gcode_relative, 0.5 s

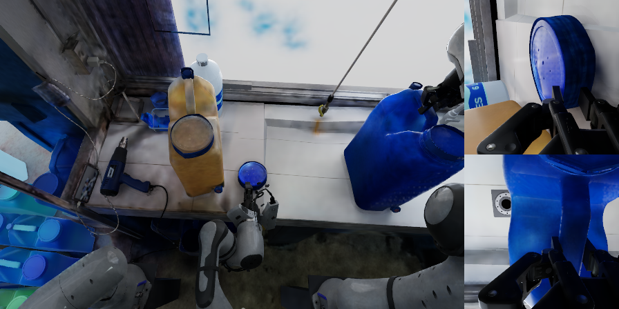R 571 -591 380, -9 6 -99, 0 100 6, 28. L 395 -44 27, 87 4 -49, -49 -2 -87, 27. Camera 57 7 1034, 44 2 -90, 6 -100 1

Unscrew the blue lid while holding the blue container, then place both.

T1 G91 G1 X0.0 Y0.1 Z0.0 A0.0 B-0.3 C0.0 S0.4
T2 G91 G1 X0.3 Y1.1 Z-0.6 A0.0 B0.0 C0.0 S0.2
